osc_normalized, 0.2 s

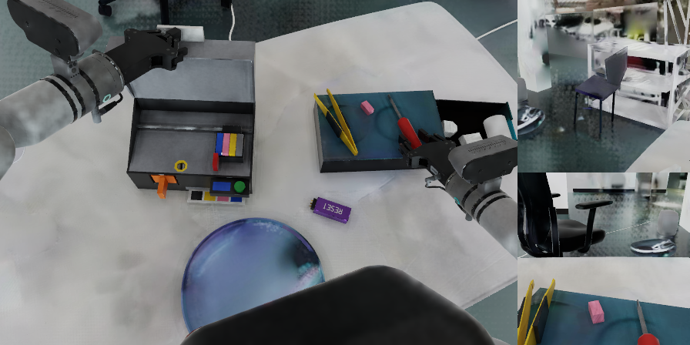R 348 -392 80, 88 -6 -48, -5 -100 3, 36. L 555 -16 276, 58 -74 -33, -79 -62 0, 0. Camera 101 10 725, 40 -14 -91, -34 -94 0

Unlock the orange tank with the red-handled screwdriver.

[0.000, 0.000, 0.000, 0.000, 0.000, 0.000, -0.02, 0.000, 0.000, 0.000, 0.000, 0.000, 0.000, 1.00]
